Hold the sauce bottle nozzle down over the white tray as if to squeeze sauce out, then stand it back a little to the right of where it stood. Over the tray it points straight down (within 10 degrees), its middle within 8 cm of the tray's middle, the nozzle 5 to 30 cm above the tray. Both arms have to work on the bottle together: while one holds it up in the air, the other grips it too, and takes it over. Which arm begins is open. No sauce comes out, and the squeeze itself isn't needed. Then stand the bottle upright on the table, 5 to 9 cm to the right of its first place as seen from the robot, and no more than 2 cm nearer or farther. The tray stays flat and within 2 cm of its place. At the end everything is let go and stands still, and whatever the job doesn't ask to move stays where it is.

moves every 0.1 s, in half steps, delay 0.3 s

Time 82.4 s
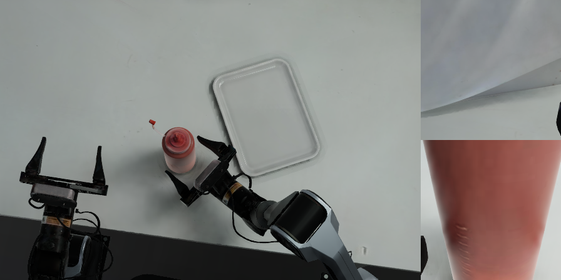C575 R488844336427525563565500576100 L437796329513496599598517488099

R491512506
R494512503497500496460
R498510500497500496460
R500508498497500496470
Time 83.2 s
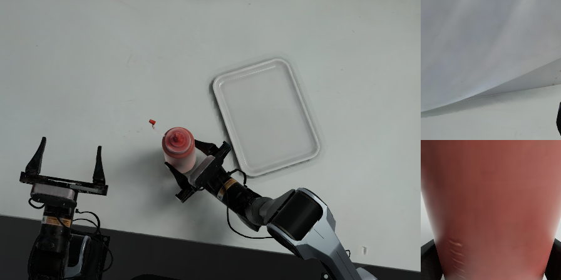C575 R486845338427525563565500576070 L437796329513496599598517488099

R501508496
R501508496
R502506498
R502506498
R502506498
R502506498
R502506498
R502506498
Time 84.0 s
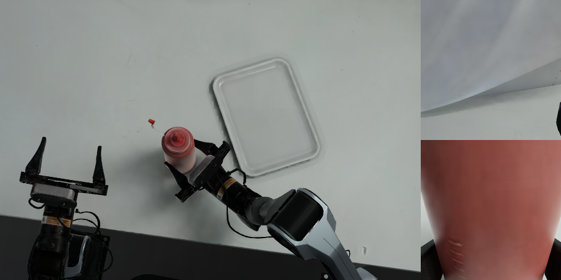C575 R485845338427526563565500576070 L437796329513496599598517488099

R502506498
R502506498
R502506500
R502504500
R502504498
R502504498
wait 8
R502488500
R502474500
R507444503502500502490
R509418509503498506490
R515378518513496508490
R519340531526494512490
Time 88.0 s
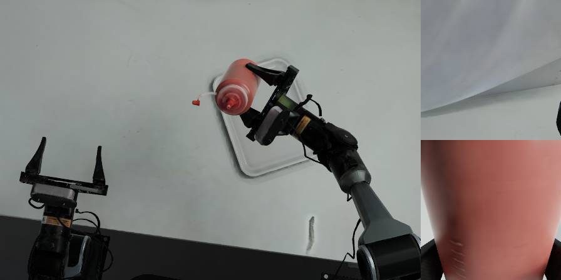C575 R520783360420502560545435562070 L437796329513496599598517488099

R546364507566488496490
R538380498567490491490
R525400490567492485490
R516414485564496484490
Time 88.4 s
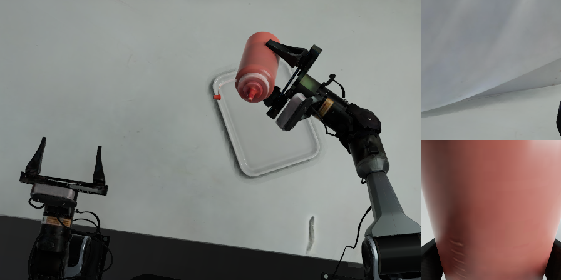C575 R528769366419491558542422547070 L437796329513496599598517488099

R507428479569498477490
R500438474573502472490
R496442472585504462490
R496444472592508457490
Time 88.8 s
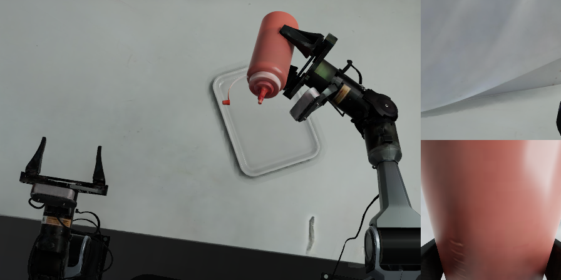C575 R532763369418486556533410526070 L437796329513496599598517488099

R496442472606510451490
R496442472613512446490
R496442472618514443490
R496442472618514441490
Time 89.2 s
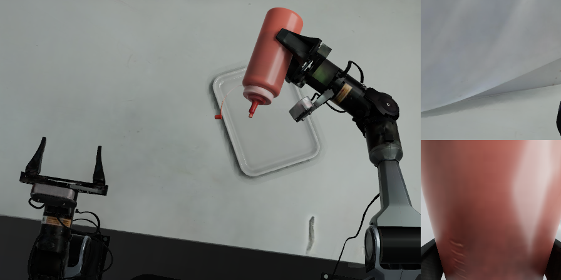C575 R533763369418486556510401489070 L437796329513496599598517488099

R496442472618514441490
R496442472618514443490
R498440472609512448490
R496440472600508454490
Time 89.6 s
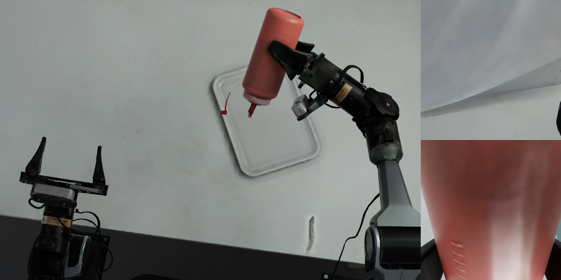C575 R533763369418486556468430436070 L437796329513496599598517488099

R496442472580504467490
R496440472565500475490
R496442472545496489490
R496442472532492497490
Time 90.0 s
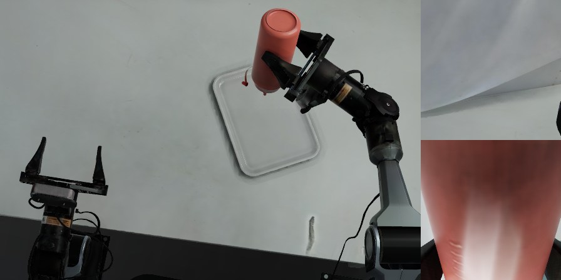C575 R533763369418486556447479417070 L437796329513496599598517488099

R496442472523492502490
R498442472521490505490
R498442472521490505490
R496442472519490505490
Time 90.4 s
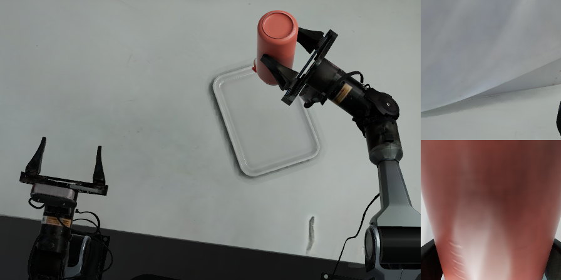C575 R533763369418486556445492417070 L437796329513496599598517488099

R496450476517492505490
R499462482511494504490
R500476488507498503490
R501488496
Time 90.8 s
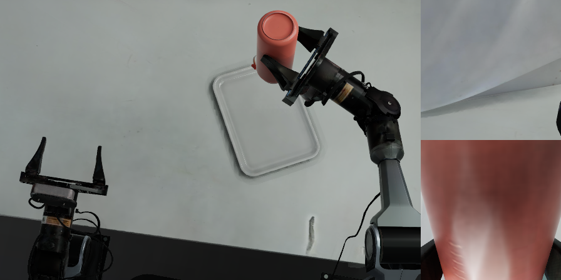C575 R532759367416482552448496415070 L437796329513496599598517488099

R502496500
hold
hold
hold
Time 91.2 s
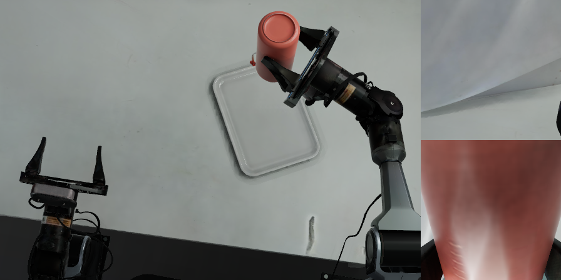C575 R532756365416480550449498414070 L437796329513496599598517488099

R500502502489498506490
R500502502478494512490
R500502502457488525490
R500502502443484533490
R500502500424480544490
R500502502409476553490
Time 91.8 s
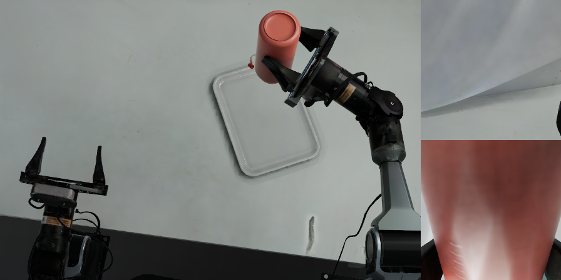C575 R532755365416479550450491414070 L437796329513496599598517488099

R500502502400474558490
R500502502398472561490
R500502502398472561490
R500502502396472561490
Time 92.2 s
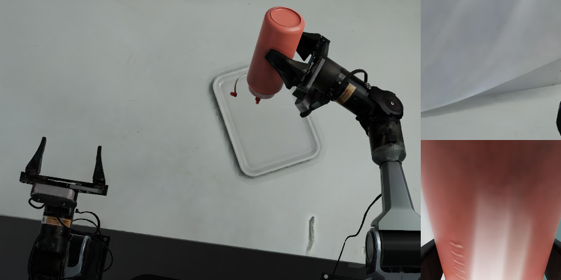C575 R532755365416479550471439426070 L437796329513496599598517488099

R500504502396472561490
R500504502396472561490
R500504502402474556490 L505482505502502502500
R500504502407476553490 L510466511504504501500
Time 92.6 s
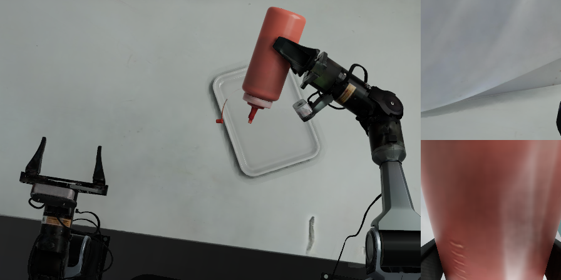C575 R532755365416479550507404471070 L437796329513496599598517488099

R501506504422480545490 L523442519507510503500
R501506504435484537490 L534422525511514504500
R501506504453488526490 L534426523511514504500
R498512502462492518490 L545432525511518502500
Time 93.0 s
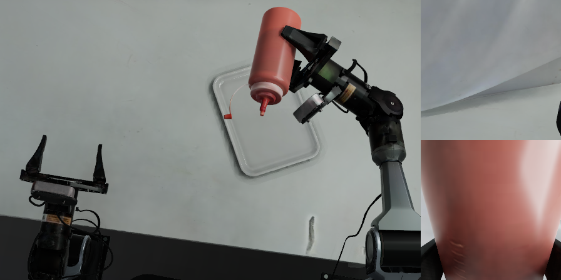C575 R532755365416479550537410523070 L438793330514497599598517487099

R494518501466494516490 L557438527507524503500
R494522499466494514490 L568438532507528503500
R494520499473496508490 L548454521507520503500
R488532498471496507490 L552462520504522501500
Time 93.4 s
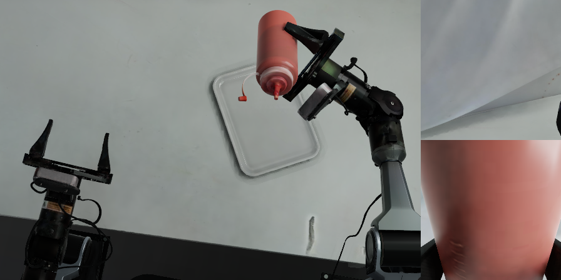C575 R532755365416479550545422542070 L443785334522494597596520479099

R481546495467496507490 L565468524500528502500
R481552495464496506490 L569468525498530502500
R474568490460498504490 L575474525496536501500
R470578487458498503490 L580482522494540499500
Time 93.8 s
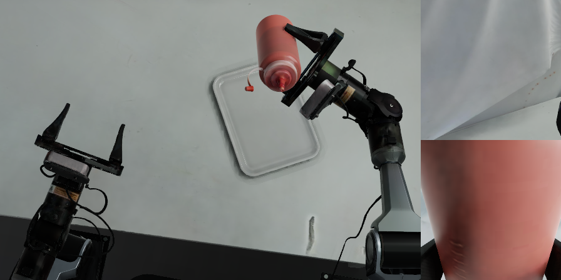C575 R531758364416481551549433556070 L454778339536495593591523466099

R472574488462500502490 L572490517492536499500
R470578487464502500490 L570500509488536500500
R469582485465502499490 L566504508488532502500
R467588483464504500490 L564506510488530500500
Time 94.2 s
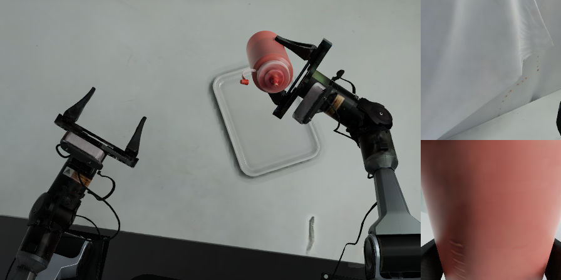C575 R527768362416489553550447569070 L465776343552498585583523450099

R467590483464504500490 L562510508486528500500
R465590481463506498490 L562512506486528500500
R465590481463504498490 L561514504484530501500
R464592479462506500490 L561518500482530501500
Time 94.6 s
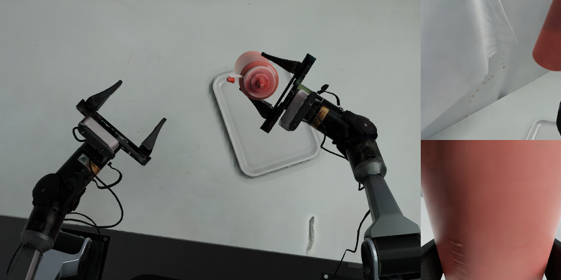C575 R522781359417499556551461576070 L475778345565505576573521435099

R466594479462506500490 L558522497482528501500
R467596481462508500490 L554524495482526501500
R478574487471504498490 L538514496488518500500
R480566487475504498490 L534514495486518500500
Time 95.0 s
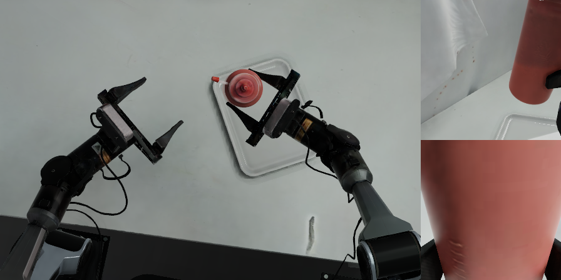C575 R516793356419509557554475580070 L484782345576513564562515423099

R480560487476504500490 L534518495486518502500
R480562487476504500490 L533518493486518502500
R479558485478504500490 L529516493488516500500
R484550486482502499490 L526510496490514500500
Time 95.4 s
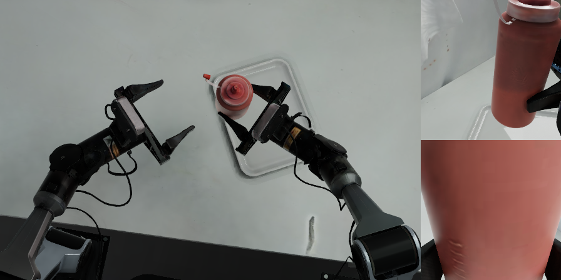C575 R514802354421517559557486581070 L490787345581520554554509416099

R486544488484502499490 L522508497490512500500
R488540490488500498490 L517504495492510499500
R488538488488500498490 L515504496492508499500
R488536488488500498490 L515504496494508499500
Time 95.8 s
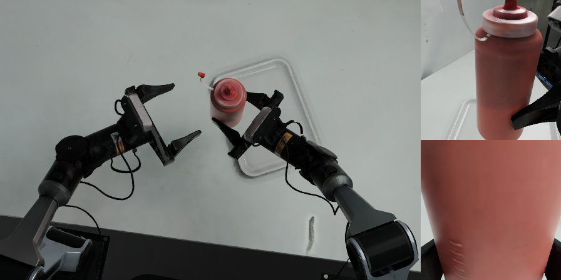C575 R511808353422521559560494580070 L493791345585525547547504412099

R488536488488500498490 L516504497494506499500
R490534487489498498490 L516504497494506499500
R492530489491498497490 L512500498496504499500
R494524489493498497490 L508496499
